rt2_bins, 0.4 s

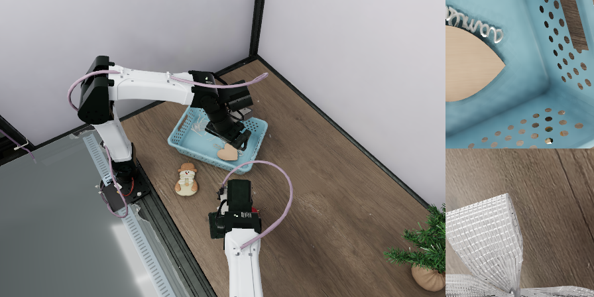R 174 -37 76, 8 33 -94, 90 -43 -7, 70. L 324 152 137, 26 -18 -95, 22 -95 23, 93. Camera 29 -214 832, 31 44 -84, 82 -57 0

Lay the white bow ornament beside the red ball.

0 129 123 107 97 136 121 81 136 134 123 145 131 129 0
